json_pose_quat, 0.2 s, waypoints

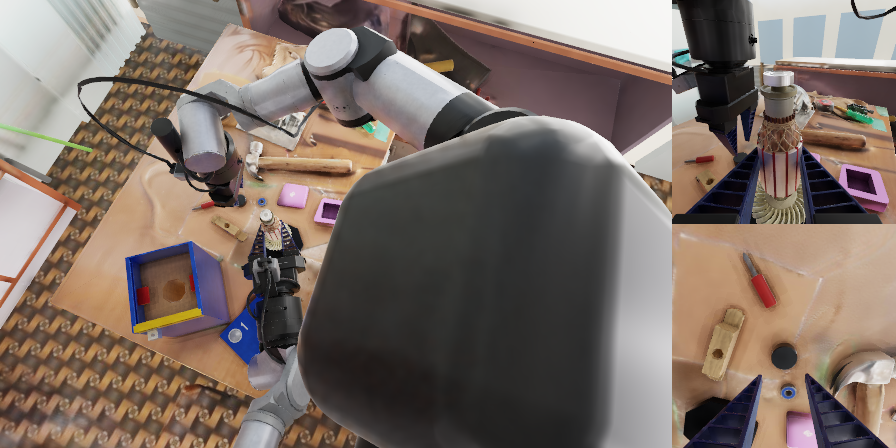R 457 -257 51, 9 2 -100, 17 -99 0, 45. L 330 -184 137, 42 -91 0, -91 -42 1, 38. Camera 131 17 889, 9 -31 -95, -96 -29 0
{"right": {"position": [0.457, -0.257, 0.051], "rotation": [0.004, -0.995, -0.084, -0.048], "gripper": 0.045}, "left": {"position": [0.330, -0.184, 0.137], "rotation": [0.383, 0.597, -0.380, 0.594], "gripper": 0.038}}

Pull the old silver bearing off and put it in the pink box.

{"right": {"position": [0.450, -0.250, 0.106], "rotation": [0.006, -0.995, -0.089, -0.054], "gripper": 0.040}, "left": {"rotation": [0.383, 0.597, -0.380, 0.593], "gripper": 0.000}}
